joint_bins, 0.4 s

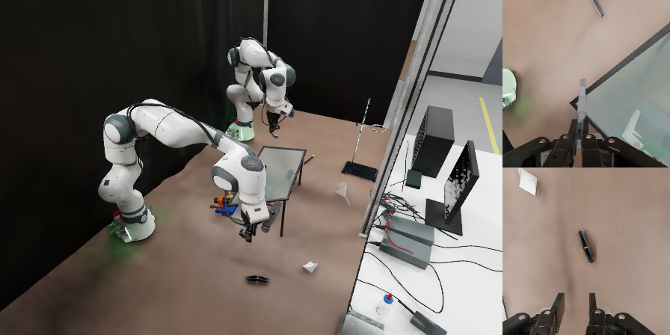R joints 23 13 -21 -102 7 113 -4, 611 -485 280, -4 4 -100, 3 -100 -4, 30. L joints -72 13 28 -92 0 84 -92, 381 169 352, -18 29 -94, 72 -61 -33, 7. Camera 954 -1103 1122, -39 70 -60, 88 48 0

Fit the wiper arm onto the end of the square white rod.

128 128 128 128 128 128 128 85 134 142 121 161 111 122 156 0
